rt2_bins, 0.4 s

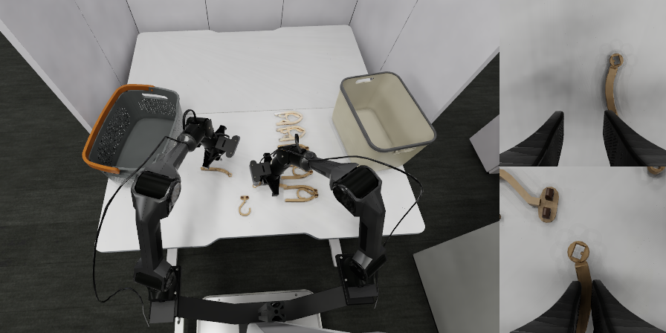R 328 -34 51, 4 32 -95, 99 11 7, 10. L 422 119 111, 14 -19 -97, -88 42 -21, 31. Camera -117 46 993, 48 -3 -88, -6 -100 0

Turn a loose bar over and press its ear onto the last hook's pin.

0 120 134 123 131 137 144 255 128 128 128 128 128 128 172
